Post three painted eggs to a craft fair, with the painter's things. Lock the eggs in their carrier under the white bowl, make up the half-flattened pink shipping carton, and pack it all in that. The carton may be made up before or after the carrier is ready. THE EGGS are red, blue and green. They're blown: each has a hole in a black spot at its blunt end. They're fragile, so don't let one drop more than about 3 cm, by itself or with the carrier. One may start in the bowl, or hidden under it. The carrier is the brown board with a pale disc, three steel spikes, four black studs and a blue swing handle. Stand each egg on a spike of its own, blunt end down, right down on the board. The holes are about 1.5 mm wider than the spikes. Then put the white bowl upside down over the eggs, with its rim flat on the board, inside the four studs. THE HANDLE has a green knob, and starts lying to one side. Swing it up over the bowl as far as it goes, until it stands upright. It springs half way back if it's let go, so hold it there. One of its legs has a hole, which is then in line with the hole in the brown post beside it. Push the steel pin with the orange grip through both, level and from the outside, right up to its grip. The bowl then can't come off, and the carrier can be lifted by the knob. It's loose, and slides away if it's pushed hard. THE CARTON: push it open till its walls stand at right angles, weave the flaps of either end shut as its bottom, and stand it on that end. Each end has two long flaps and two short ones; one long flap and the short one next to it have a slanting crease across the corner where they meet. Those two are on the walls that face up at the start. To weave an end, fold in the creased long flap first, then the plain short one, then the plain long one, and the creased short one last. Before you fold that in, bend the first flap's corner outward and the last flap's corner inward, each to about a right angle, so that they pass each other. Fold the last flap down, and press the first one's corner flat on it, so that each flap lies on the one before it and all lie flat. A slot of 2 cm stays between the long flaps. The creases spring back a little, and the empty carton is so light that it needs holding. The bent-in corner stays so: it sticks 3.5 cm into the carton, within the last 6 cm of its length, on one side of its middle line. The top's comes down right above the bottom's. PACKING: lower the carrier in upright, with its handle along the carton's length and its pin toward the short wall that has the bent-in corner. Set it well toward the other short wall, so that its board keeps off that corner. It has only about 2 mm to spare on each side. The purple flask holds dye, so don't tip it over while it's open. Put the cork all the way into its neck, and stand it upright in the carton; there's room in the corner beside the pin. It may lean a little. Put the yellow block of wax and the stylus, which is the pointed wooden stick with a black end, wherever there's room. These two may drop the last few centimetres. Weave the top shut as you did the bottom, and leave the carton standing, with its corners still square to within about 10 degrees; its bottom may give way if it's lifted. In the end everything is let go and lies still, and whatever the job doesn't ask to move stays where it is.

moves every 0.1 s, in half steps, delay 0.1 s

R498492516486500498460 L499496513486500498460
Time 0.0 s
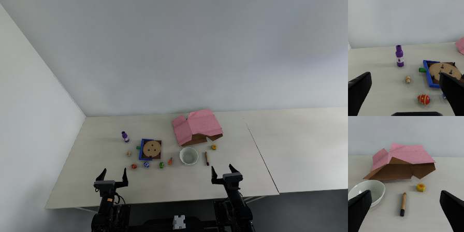C551 R572699323488527596599504511100 L423699316497521598600509501100

R496484535469500496460 L497492527471500497460
R494476556460500497463 L496486542460500497463
R492468572460502497482 L497482549460500497482
R482474570466494488493 L495494559457500495493
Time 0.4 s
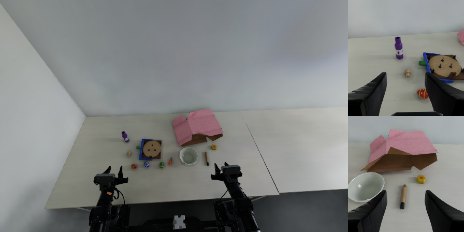C551 R572699329489549587599504510049 L423698321497540592600508500050

R471478564473486482500 L496506563455500494500
R461486538480476475500 L500520552458494487500
R454490518489470469500 L506528537462490478500
R450494505495466465500 L511536522467484471500
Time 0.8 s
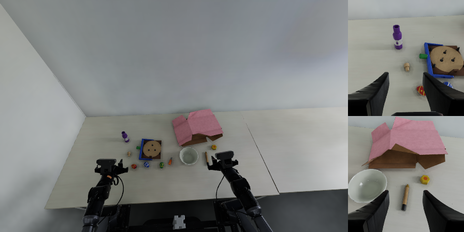C551 R565697336486561578598495522048 L422700330498561579600502501049

R451496504497466464500 L514538514467482469500
R453496504497466464500 L517538511469478465500
R452496506499466465500 L518538509469476465500
R450500505499466465500 L518538509468474467500
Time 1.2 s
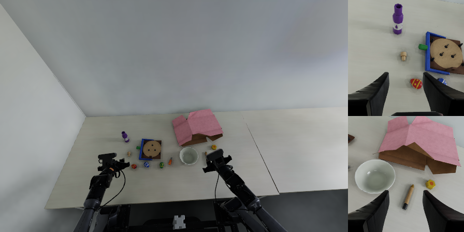C551 R557697336482565574589478541048 L423707331501574567598487513049

R450502505499464465500 L520538510470474468500
R450502505499466465500 L520538510469474470500
R450502505500464463500 L520538510469474470500
R448504505502464464500 L520536508467474471500
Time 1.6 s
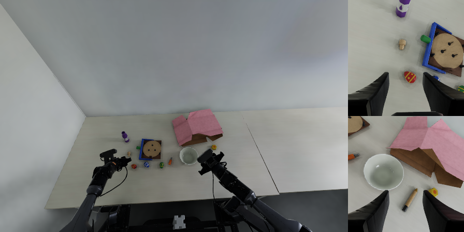C551 R549699335480569569576466556048 L425713332504583555593477528049

R450506505503462462500 L518538508466472473500
R450508505502462464500 L516536509467470475500
R450508505503462462500 L516538509467468475500
R448510505503462462500 L517538507466468477500
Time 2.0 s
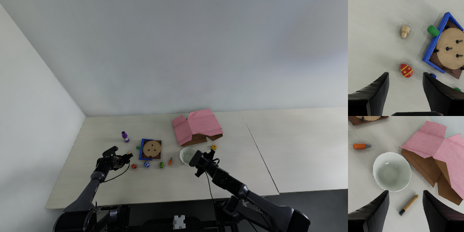C551 R539702335481575564551453571048 L428720333509592538583472548049

R448510505505462463500 L517538507464468477500
R450512505504464465500 L517536507463468478500
R450514505504462465500 L517536505465468481500
R450514505505462463500 L517536505464468483500
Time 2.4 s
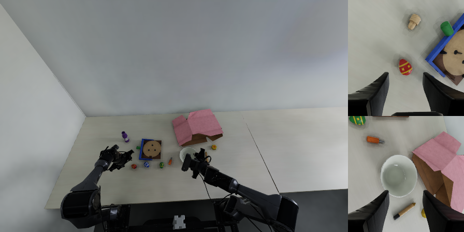C551 R532705335482578560529446579048 L430726334513596524572474564049

R448514505505462463500 L517536505464468483500
R450516505505462463500 L517536505461468484500
R450518505505464463500 L520536504461468484500
R451520504505464463500 L518536503460466486500
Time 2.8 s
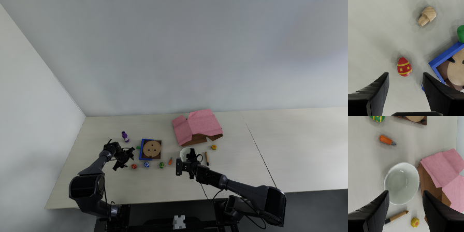C551 R524708334484580557501442582048 L432731336518598508559483579049

R451520504505462463500 L518534503462466488500
R453520504506462464500 L515522500473476493500
R452520506506462464500 L512510496483486495500
R452522506506462464500 L509502495491494496500
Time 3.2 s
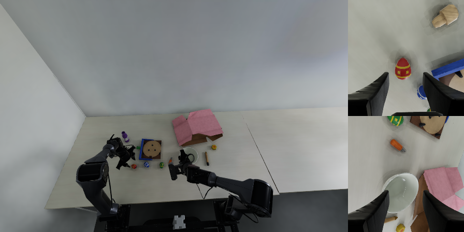C551 R516713334488582555473444578048 L434736336522598495545495589049

R450522505506462464500 L506500496495496496500
R453524504506462464500 L506500496
R453526504506462464500 L506500496
R453526504508462464500 L506500496
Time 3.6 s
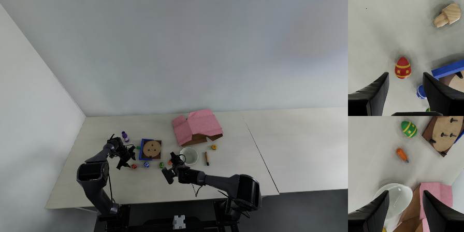C551 R507718334492583554445451567048 L434736336522597494544495590049

R453526504508462464500 L506500496
R452526506508464464500 L504500495
R454528507509464463500 L503502497
R455530505509462463500
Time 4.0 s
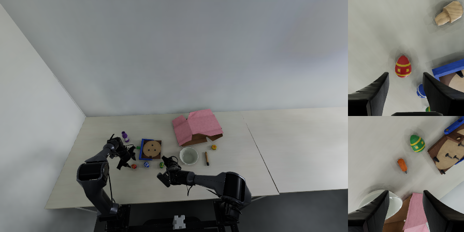C551 R499724334496583556424461553048 L435736336523597493544496590049

R455530505511462463500
R455530505511462463500
R455530505511462463500
R456532506510464465500
